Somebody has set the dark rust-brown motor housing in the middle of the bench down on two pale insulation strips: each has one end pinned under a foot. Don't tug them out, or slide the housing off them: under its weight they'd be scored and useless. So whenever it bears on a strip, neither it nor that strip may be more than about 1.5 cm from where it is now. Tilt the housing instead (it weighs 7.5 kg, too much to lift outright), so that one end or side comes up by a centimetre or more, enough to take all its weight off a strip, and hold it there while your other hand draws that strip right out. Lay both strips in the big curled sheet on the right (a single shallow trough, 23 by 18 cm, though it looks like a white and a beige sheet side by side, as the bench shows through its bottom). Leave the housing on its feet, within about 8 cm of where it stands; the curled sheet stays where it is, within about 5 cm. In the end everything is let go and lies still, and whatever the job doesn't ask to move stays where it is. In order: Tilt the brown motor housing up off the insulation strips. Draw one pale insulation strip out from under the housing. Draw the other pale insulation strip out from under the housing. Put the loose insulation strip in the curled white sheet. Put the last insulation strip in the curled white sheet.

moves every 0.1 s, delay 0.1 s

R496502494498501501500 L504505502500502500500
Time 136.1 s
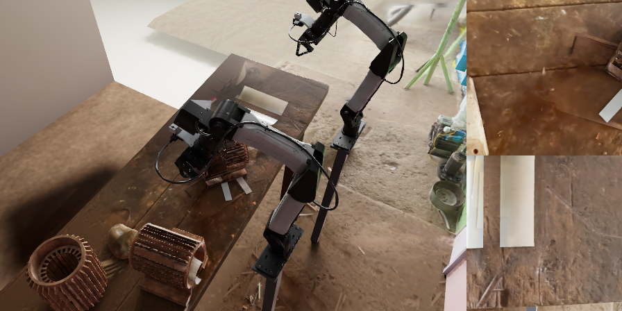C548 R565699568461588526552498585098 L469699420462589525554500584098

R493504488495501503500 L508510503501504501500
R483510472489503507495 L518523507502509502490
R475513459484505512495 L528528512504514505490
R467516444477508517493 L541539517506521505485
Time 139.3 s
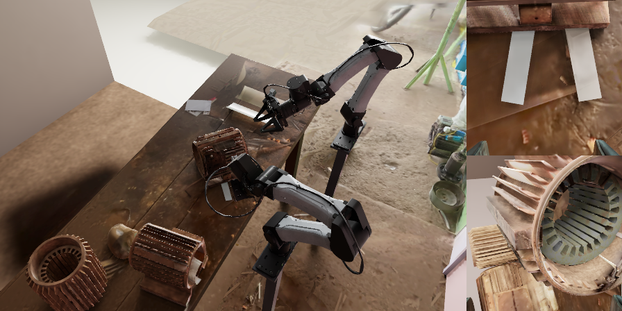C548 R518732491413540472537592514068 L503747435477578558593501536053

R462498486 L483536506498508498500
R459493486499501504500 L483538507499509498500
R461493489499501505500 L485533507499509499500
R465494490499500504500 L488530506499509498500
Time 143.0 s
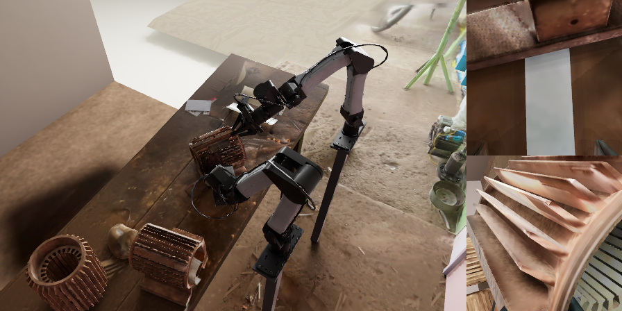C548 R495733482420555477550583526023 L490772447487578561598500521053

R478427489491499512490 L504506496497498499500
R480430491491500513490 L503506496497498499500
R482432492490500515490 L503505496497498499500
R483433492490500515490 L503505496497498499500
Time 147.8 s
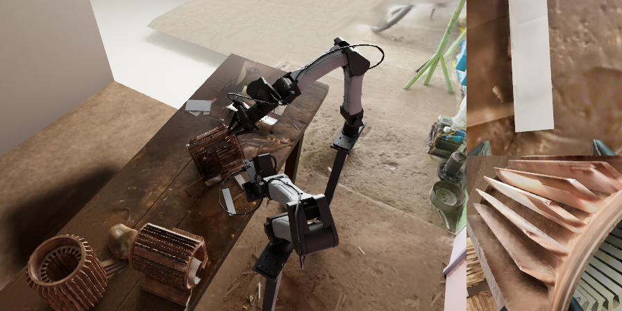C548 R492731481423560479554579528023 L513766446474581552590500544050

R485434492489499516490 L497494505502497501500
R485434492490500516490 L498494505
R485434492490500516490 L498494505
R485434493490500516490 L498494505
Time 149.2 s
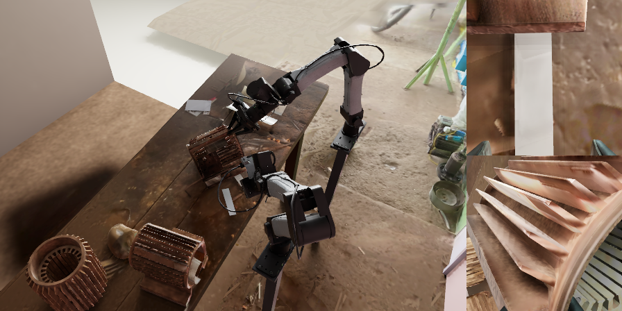C548 R492731481423560479554579528023 L510765451471578555588500547050

R485434492489499516490 L496527500496501499500
R485434492489499516490 L499525495495501499500
R485434492490500516490 L502524490494501498500
R485434492490500516490 L503520488495502498500
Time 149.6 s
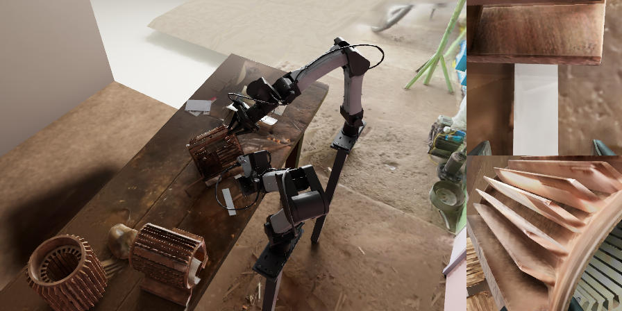C548 R492731481423560479554579528023 L508769456469577556588500548050

R485434493490500516490 L504516488496502498500
R485434492490499516490 L504514488496502499500
R485434492489499516490 L505514488496502498500
R485434492490499516490 L504513488496502498500
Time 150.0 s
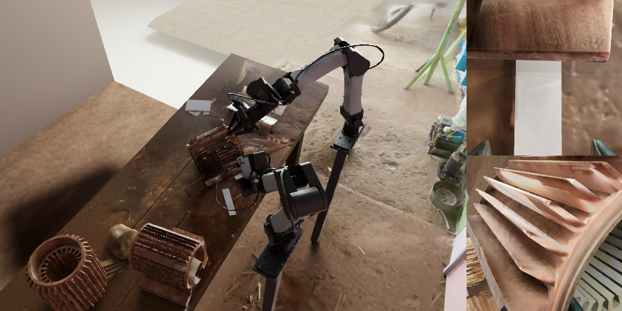C548 R492731481423560479554579528023 L507770455469577555587500549050

R485434493490500516490 L505514488496502498500
R485434493490500516490 L504511491496502499500
R485434493490500516490 L503506495
R485434492490500516490 L502503498
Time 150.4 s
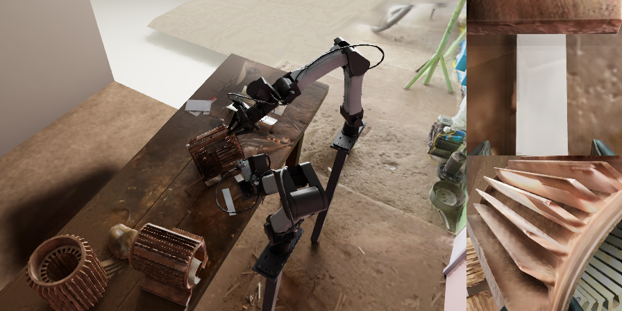C548 R492731481423560479554579528023 L508772453470579554588501548050

R485434492490500516490 L502503498
R485434492489499516490 L502503498
R485434492489499516490 L502503498
R485434492490500516490 L502503498
R485434492490500516490 L502503498
R485434493490500516490 L502503498
R485434492490499516490 L501503498499500499461
R485434492489499516490 L501503498499500499461
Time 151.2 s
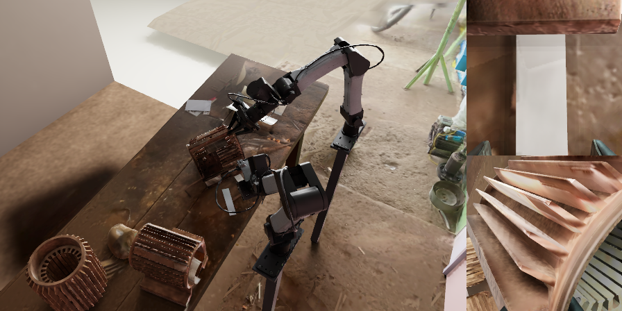C548 R492731481423560479554579528023 L508772453470579554588501547041

R485434492489499516490 L501503497499500500481
R485434492490500516490 L501503497
R485434492490500516490 L501503497
R485434493490500516490 L501503497
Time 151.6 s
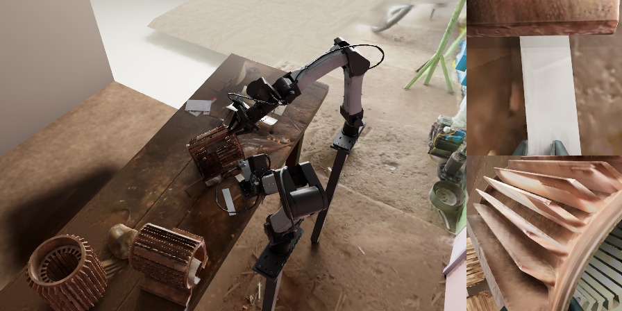C548 R492731481423560479554579528023 L508772453470579554588501547012

R485434492490500516490 L504501492
R485434492489499516490 L507499488
R485434492489499516490 L512498477
R485434492490500516490 L515497470
R485434492490500516490 L516496470
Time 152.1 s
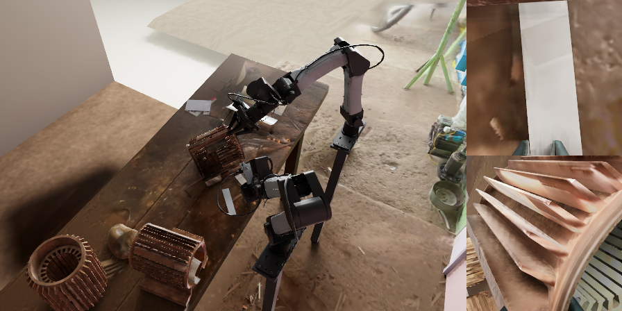C548 R492731481423560479554579528023 L511772448472580553589501546012

R485434493490500516490 L515495474502498500500
R485434492489499516490 L513488488503503500500
R485434492489499516490 L511481500503507501500
R485434492490500516490 L511473513505512501500
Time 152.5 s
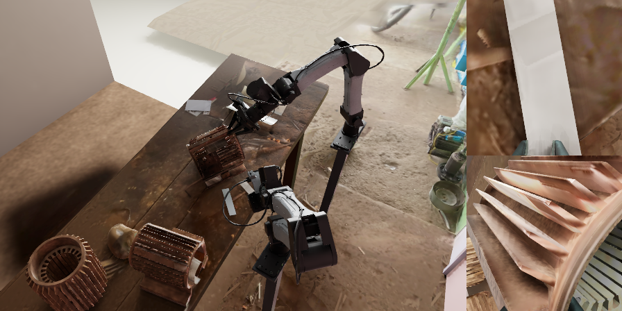C548 R492731481423560479554579528023 L517772439475582552591501542012

R485434492490500516490 L513465521506516501500
R486434493489500517490 L514457528509519501500
R487433493489499518490 L515455529509520501500
R490430495487499522490 L514462524508517502500
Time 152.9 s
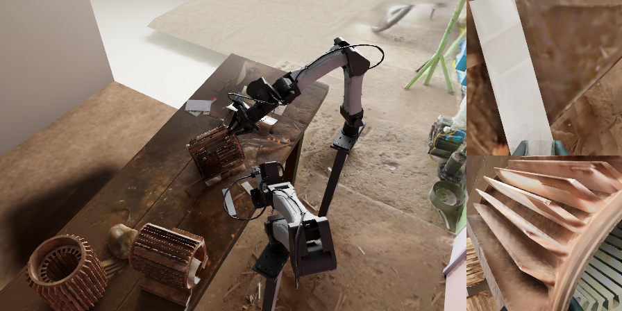C548 R492731481423560479554579528023 L521768440484583554596500528012

R493426496486499525490 L511467521507514502500
R498420499485500529490 L506474516506509501500
R503413500485499532490 L503477514506505501500
R506409502484499533490 L501479513507503501500
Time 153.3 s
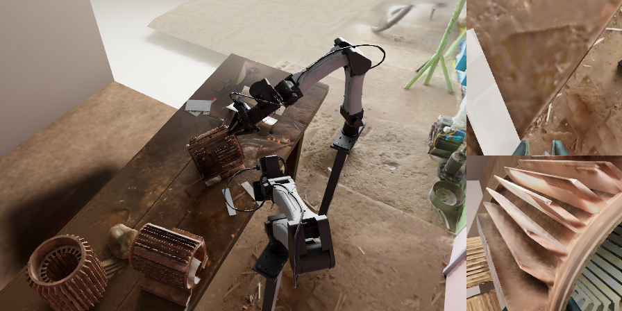C548 R492731481419554477548584525021 L525764443492583556599500515012

R507403503484499535490 L499479513507501501500
R506412503485499532490 L498480512507500501500
R505421503486499529490 L498480512507500502500
R504439503488499523490 L498483510506500501500
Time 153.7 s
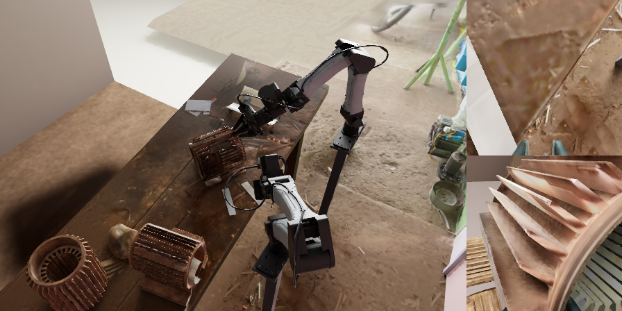C548 R496734482414545475540589521021 L525762444493582557599500513012

R503458503489499516490 L498490506503500501500
R503475503491499510490 L499494503
R504492503493500504490 L499497502
R504498503494500501490
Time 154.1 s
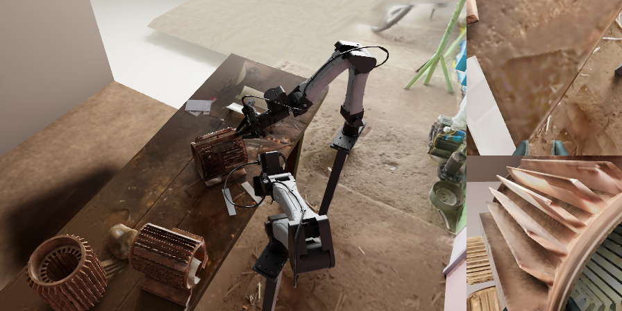C548 R498736483412539474535592519021 L525759446492580559599500513012

R504504503495500498490
R503503502495500498490
R502502502495500498490
R502501502495500498490
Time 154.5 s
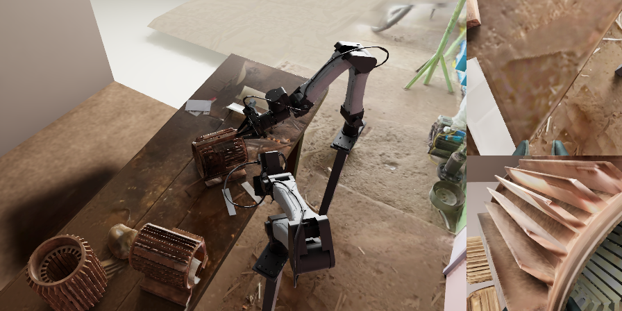C548 R499737483411538474534592519021 L525759446492580560599500513012

R501501502495500498490
R501500502495500499490
R501500502495500499490
R501500502495500498490
R501500502495500498490
R500500502495500498490
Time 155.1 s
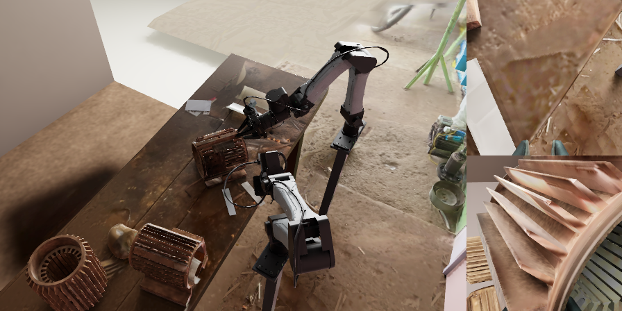C548 R499737483411538474534592519021 L525759446492580560599500513012

R500500501495500498540 L500500500501499500540
R501500501495500498540 L500500500501499500540
R500498501495499499528 L500501499500499500519
R500498502497499500500
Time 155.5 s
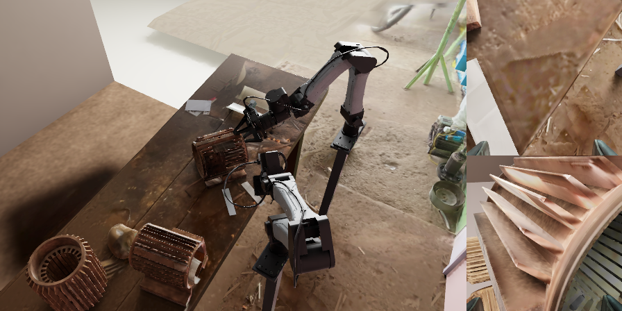C548 R499737483412539473536592516059 L525759446492580560599500513052

R500498502
hold
R506496502 L499503497500496500500
R512494504 L496506495500491500500
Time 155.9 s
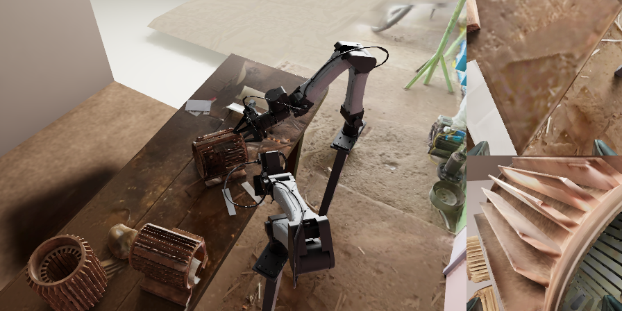C548 R499737484412539472536592514059 L525758446492579560599500512052

R527488510 L492510489499482499500
R542484515 L488517483498473499500
R551483525501505499500 L485521478497468499500
R553482532501508500500 L481523476496465499500
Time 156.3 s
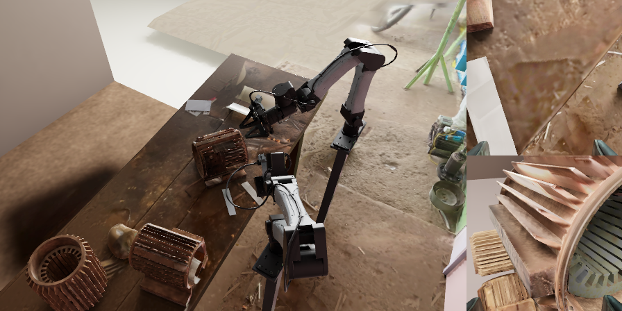C548 R507732486412537472535593514059 L525759445485578561597500525052

R551484547501516500500 L481519479497470500500
R548486559501524499500 L483515482498475501500
R545488567501529499500 L487512486498483501500
R544489571501532499500 L491512488497489501500
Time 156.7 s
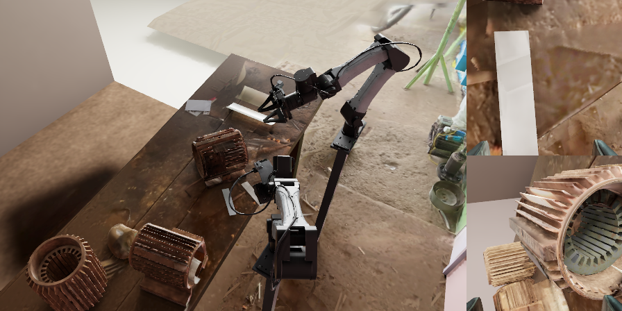C548 R524723499409537484536593508059 L522761442471578556587498548052

R544490574502533499500 L493512489496494501500
R544490574502533499500 L495513489495496501500
R544490573502533499500 L496513489495497501500
R544488572502533499500 L496513489495498501500
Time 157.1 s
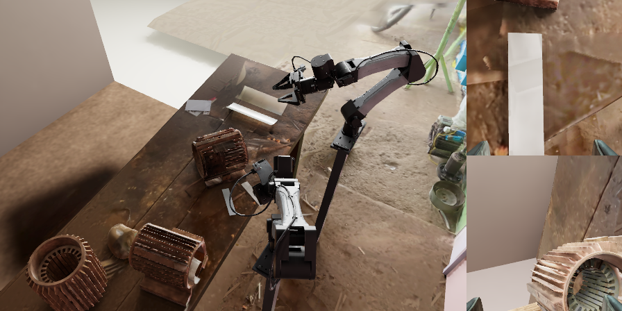C548 R538716521408538513537593496059 L521761441468577555585497553052

R543482570501532500500 L497510492496498501500
R543474569502532502500 L498505496
R542470565502529503500 L498502498
R541474560502527501500 L499501498
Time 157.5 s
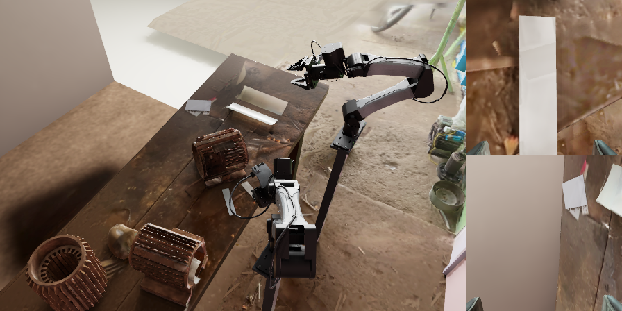C548 R552711545419538544534593483059 L520763439467579552584500555052

R534479548502521500500
R527482536502515500500
R518489522502509499500
R512493514502505498500
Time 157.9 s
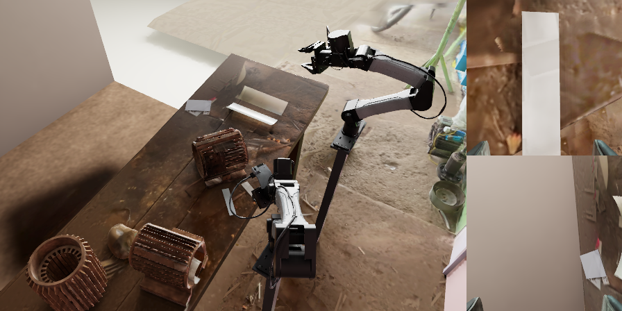C548 R564704562433536565526593475059 L520764439466579551584500555052

R505497506501501498500
R502498503501500497500
R500499500501499497500
R500500500502499497500
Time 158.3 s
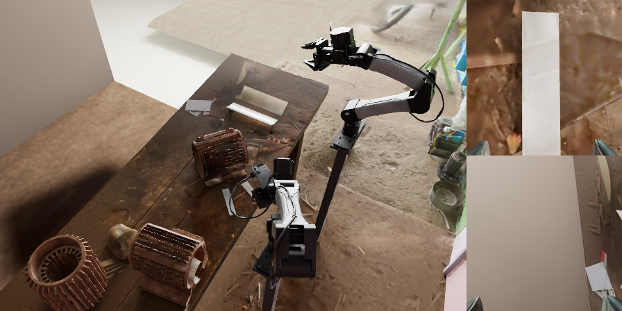C548 R566703565435536567525593474059 L520764439466579551584500555052

R501500500502499497500
R501500500502499497500
hold
hold
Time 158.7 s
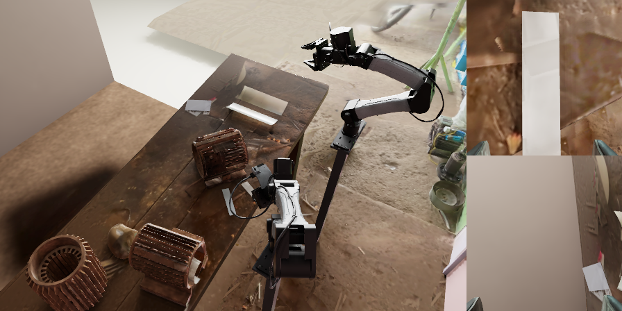C548 R566703565436536567526593475059 L520764439466579551584500555052

hold
hold
hold
hold
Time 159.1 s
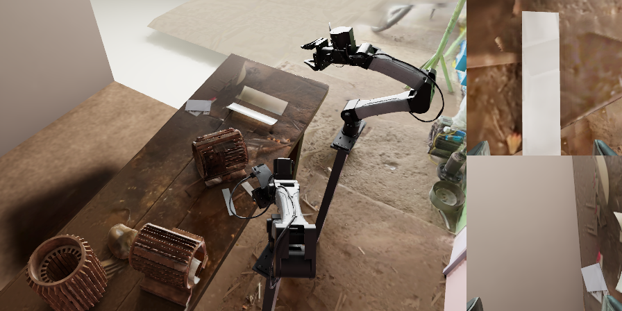C548 R566703565435536567527593476059 L520764439466579551584500555052

L498503504500501500493
L495506508500501500493
L492512514
L491518516498502500500
L494521513496504499500
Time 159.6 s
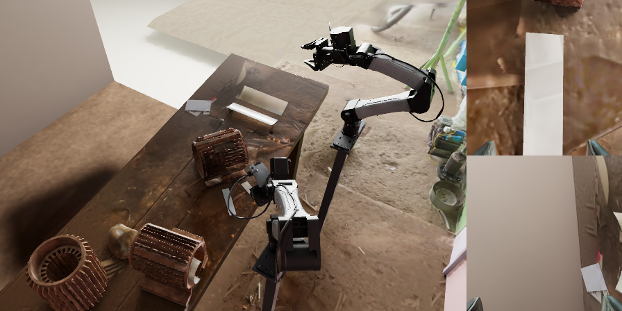C548 R566703565436536567527593476059 L517765443464577553582499557046

L496520509496504499500
L500517505497505498500
L502512504499504498500
L503507503499504498500
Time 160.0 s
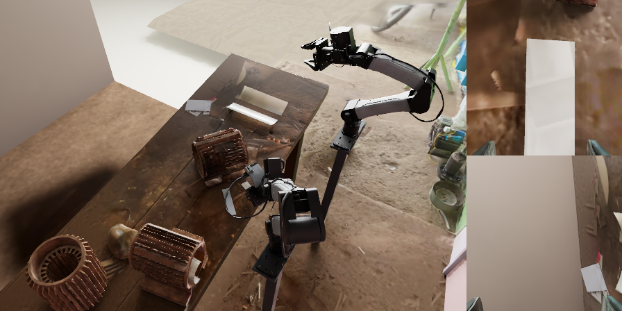C548 R566703565436536567527593476059 L514771445464579550582501557046

L503504502499503499500
L503502502500503499500
L503501503
L503501503
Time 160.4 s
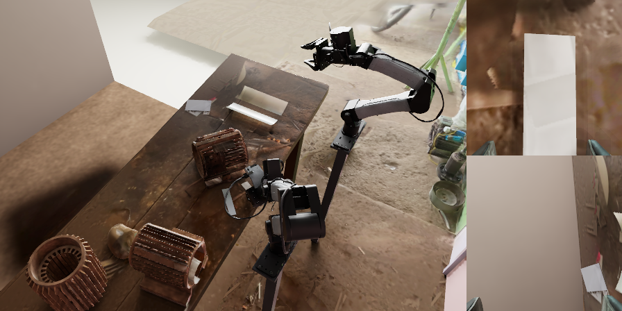C548 R566703565436536567527593476059 L514772445465579549583502556046

L503501503
L503501502
L502501501
hold
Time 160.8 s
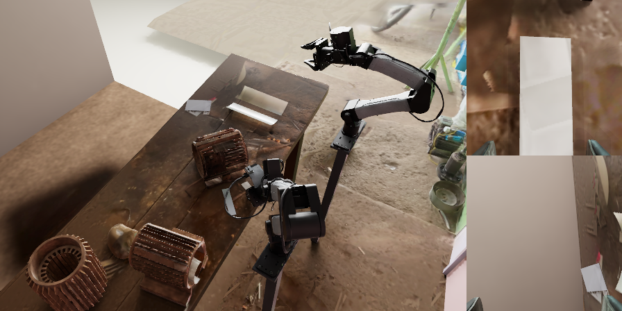C548 R566703565436536567527593476059 L514772446465579550583502555046

hold
hold
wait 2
L500502499
L500502499500500500467
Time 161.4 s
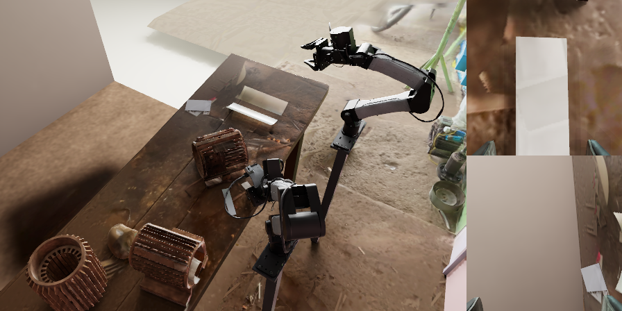C548 R566703565436536567527593476059 L515772446466579551584501555046

L500502499500500500467
L500502498499499500484
L500502498499500500489
L500502498499500500489
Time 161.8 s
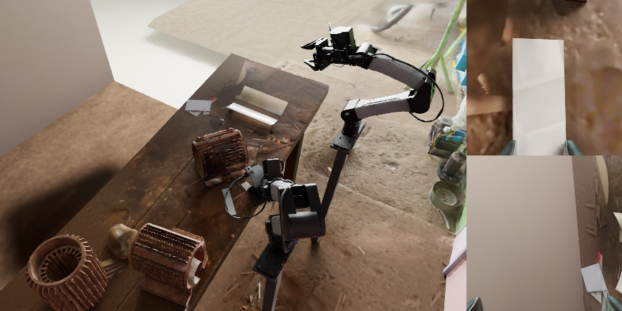C548 R566703565436536567527593476059 L515772446466579551584501555024

L500502498499500500489
L500502498
L500502499
L500502499
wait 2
L500494500
L500487500
L504479507500502500490
L508471516502504500490
L519472537504510500490
L529473556507516500490
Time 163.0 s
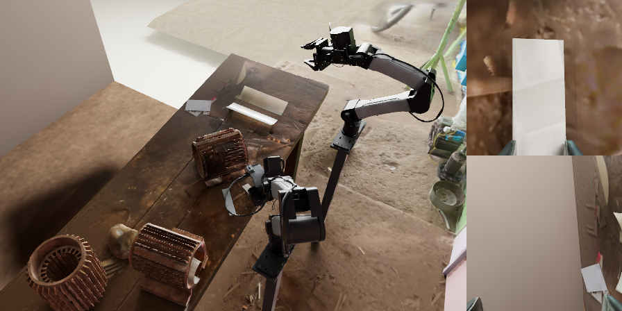C548 R566703565436536567527593476059 L516771445468583547585504552024

L537477570507521500490
L542481572506523499490
L544480576506524499490
L545480578506525499490
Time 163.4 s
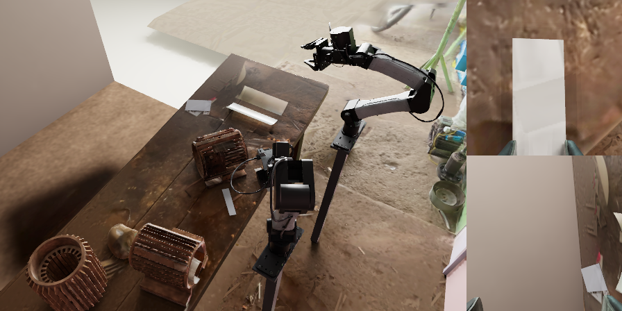C548 R566703565436536567527593476059 L527769463479582553594503533024

L536477582506520499490
L527475585505515500490
L514472588506508500490
L506471587506503500490
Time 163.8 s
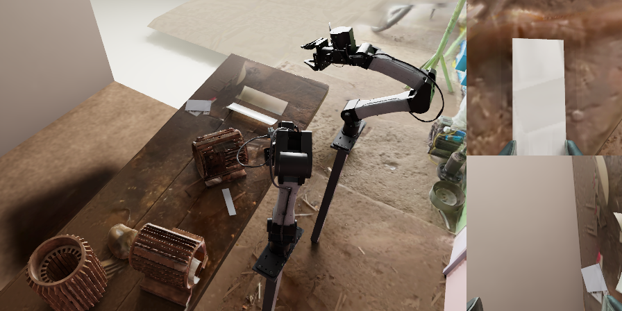C548 R566703565436536567527593476059 L536767487489583555599502516024

L500474586505500500490
L495475586505498499490
L492479587506497499490
L492482587506497500490
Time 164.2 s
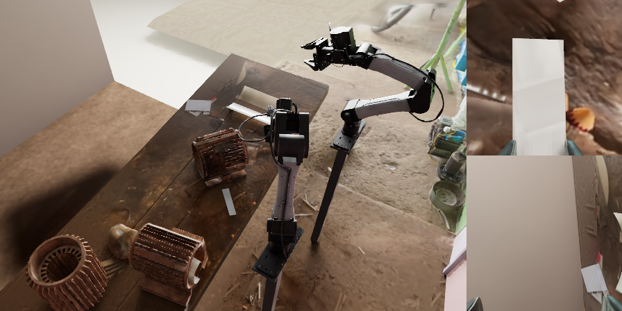C548 R566703565436536567527593476059 L537764513489583555599502516024

L493484586506497500490
L493485585506497500490
L492487579506497500490
L492489573506497500490
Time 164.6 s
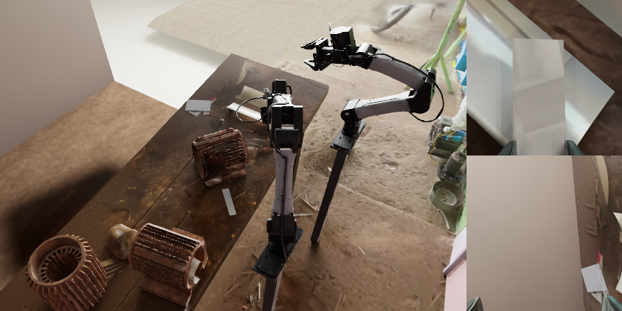C548 R566703565436536567527593476059 L534764539488583554598502519024

L494499554506498500490
L495509540507498500490
L497510522505499500490
L498506513504499500490
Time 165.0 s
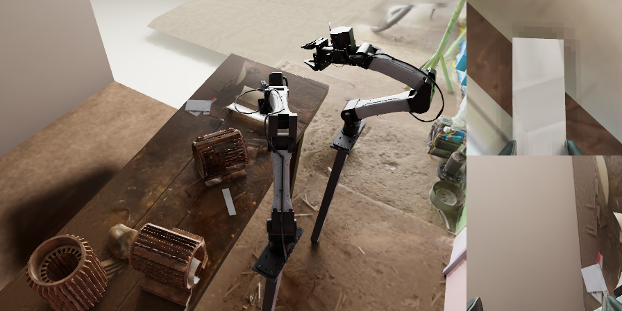C548 R566703565436536567527593476059 L533769555487582555598502520024

L498499509504499500490
L498499507503499500490
L498500506
L498499505
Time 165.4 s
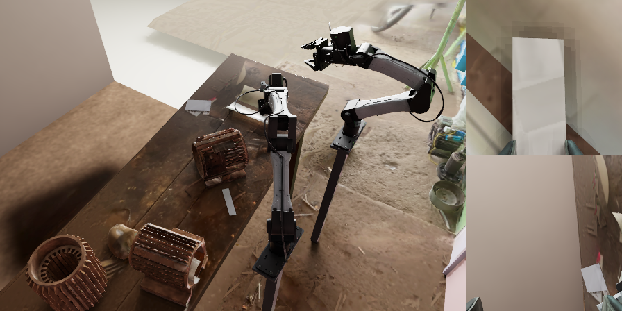C548 R566703565436536567527593476059 L533770556487581557598501520024

L498499506
L498499505
L498498505
L498499503
L498499503
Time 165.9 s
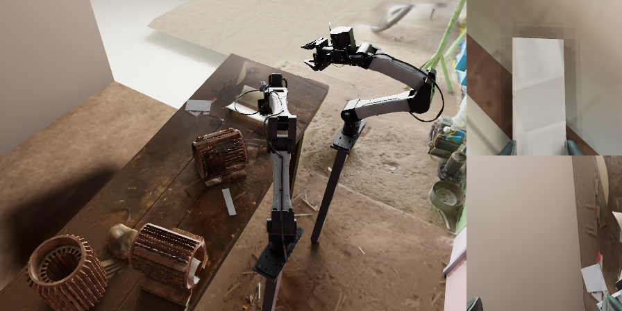C548 R566703565436536567527593476059 L533770557487581557598501520024

L499499501
hold
hold
hold
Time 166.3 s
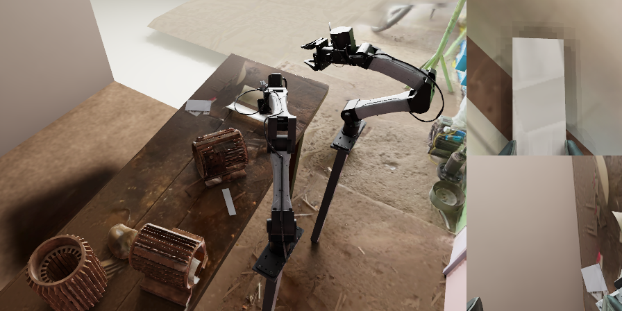C548 R566703565436536567527593476059 L533770557487580558598501520024

hold
L500500499500500500519
L500500499500500500519
L500500499500500500513
hold
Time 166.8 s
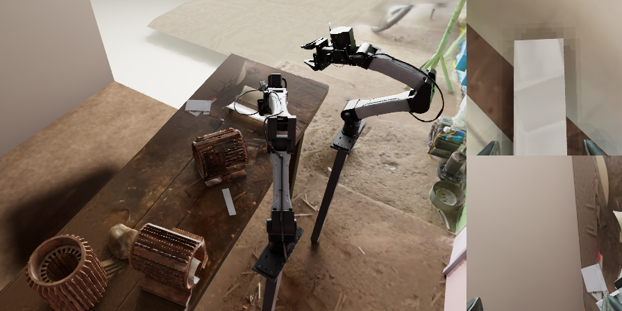C548 R566703565436536567527593476059 L532770557487580558598501520041

L501497500
L501496500
L501488498
L502480497
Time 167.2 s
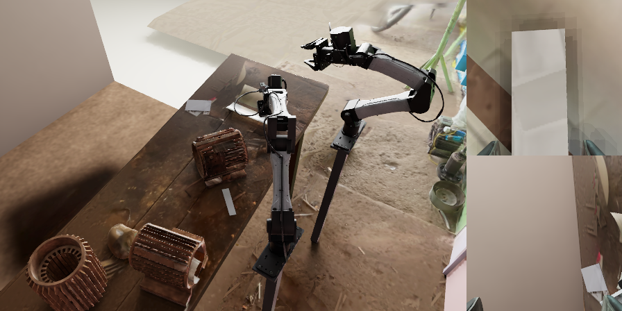C548 R566703565436536567527593476059 L532772557487581558598501520041

L503467486
L505453477
L508451459503501500500
L510451450506502499500
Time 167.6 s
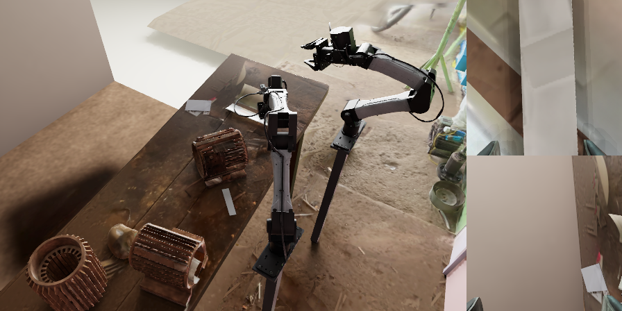C548 R566703565436536567527593476059 L532770550487583554598502520041

L511460434505503499500
L514470427504504500500
L517479422503505500500
L517483422502506500500
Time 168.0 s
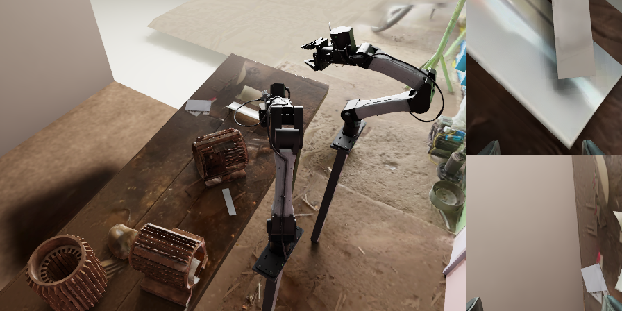C548 R566703565436536567527593476059 L533762527488581557598501519041

L516484423503506500505
L515483425504506500505
L512484425504506500500
L509486425504505500500
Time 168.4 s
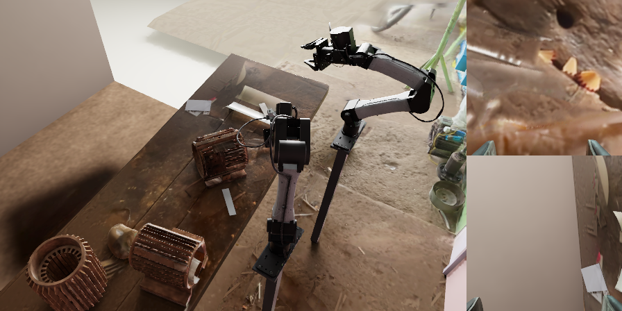C548 R566703565436536567527593476059 L536761499490582557599501515046

L497488427504503500500
L487490429503502500500
L474492433503499500500
L464495435502498500500
